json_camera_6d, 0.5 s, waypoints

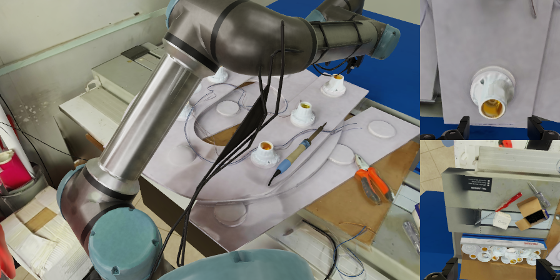R 568 88 327, 34 36 87, -78 -41 47, 88. L 426 -243 1090, 22 49 84, -77 -44 46, 68. Camera 768, 0 -72 -70
{"right": {"position": [0.568, 0.088, 0.327], "rotation": [-0.529, 0.836, -0.142, -0.779, -0.413, 0.471], "gripper": 0.088}, "left": {"position": [0.426, -0.243, 1.090], "rotation": [-0.600, 0.749, -0.282, -0.770, -0.444, 0.459], "gripper": 0.068}}

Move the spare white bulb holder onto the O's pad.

{"right": {"position": [0.568, 0.088, 0.327], "rotation": [-0.529, 0.836, -0.142, -0.779, -0.413, 0.471], "gripper": 0.088}, "left": {"position": [0.226, -0.280, 1.128], "rotation": [-0.512, 0.793, -0.331, -0.839, -0.379, 0.391], "gripper": 0.068}}
